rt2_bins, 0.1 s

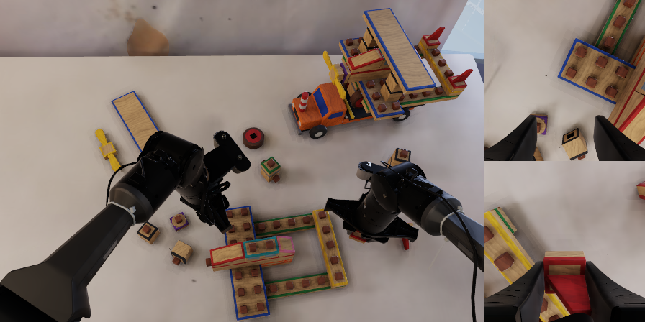R 273 -184 74, 1 0 -100, -38 -93 -1, 31. L 307 105 154, 15 -14 -98, -84 -54 -5, 46. Camera 10 47 845, 48 0 -88, -1 -100 0

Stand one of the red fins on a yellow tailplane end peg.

0 116 135 127 128 128 150 255 127 148 121 131 134 144 136
